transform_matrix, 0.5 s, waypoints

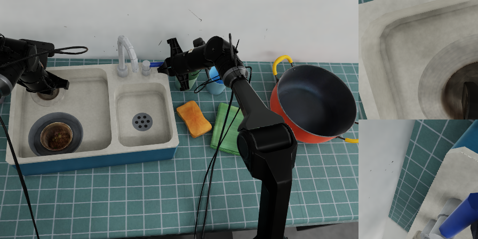R 519 -82 149, 32 55 -77, -80 -29 -53, 0. L 449 235 135, 22 -3 -98, -14 -99 0, 10. Camera 7 -5 866, 43 -15 -89, -6 -99 13
right matrix: 0.518 -0.795 0.315 0.519 -0.783 -0.293 0.548 -0.082 -0.344 -0.531 -0.775 0.149; gripper: 0.000
left matrix: 0.967 -0.136 0.215 0.449 -0.132 -0.991 -0.029 0.235 0.217 0.000 -0.976 0.135; gripper: 0.010

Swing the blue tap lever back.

right matrix: 0.512 -0.778 0.364 0.494 -0.797 -0.273 0.538 -0.115 -0.319 -0.566 -0.760 0.182; gripper: 0.041
left matrix: 0.983 -0.135 0.125 0.464 -0.134 -0.991 -0.019 0.232 0.126 0.002 -0.992 0.078; gripper: 0.000
